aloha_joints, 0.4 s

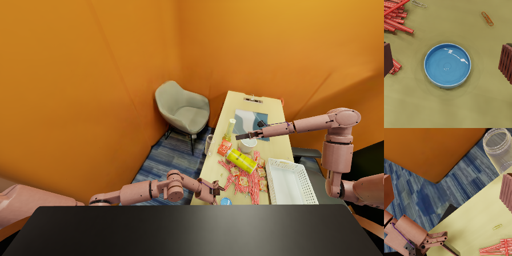R joints -83 68 125 -123 86 106 7, 425 -224 346, 27 75 -61, 53 -64 -56, 81. L joints -97 -119 152 -69 -15 45 28, 227 -167 82, -10 -74 -67, -99 13 1, 81. Torso joints 193. Base. Camera 60 0 799, 69 0 -73, -1 -100 0
[-1.686, -2.078, 2.646, -1.207, -0.270, 0.782, 0.493, 1.00, -1.445, 1.181, 2.182, -2.155, 1.499, 1.850, 0.130, 1.00, 0.193, 0.000, 0.000, 0.000]

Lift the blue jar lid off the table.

[-1.686, -2.078, 2.647, -1.206, -0.271, 0.783, 0.492, 1.00, -1.445, 1.180, 2.181, -2.155, 1.500, 1.848, 0.132, 1.00, 0.188, 0.000, 0.000, 0.000]
